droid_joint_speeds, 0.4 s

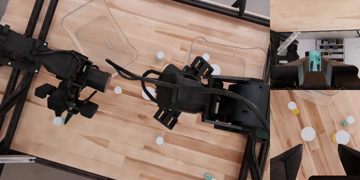R joints 4 101 99 -67 9 23, -4 -56 219, 13 35 -93, 94 -35 0, 48. L joints -6 96 46 -42 65 93, -179 230 106, -90 10 -42, -12 -99 0, 22. Camera -69 23 726, 7 2 -100, 27 -96 1

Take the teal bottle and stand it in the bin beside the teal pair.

[0.01, 0.02, 0.02, -0.01, 0.00, 0.01, 0.39, 0.42, -0.13, -0.06, 0.98, -0.10, -1.17, 1.00]
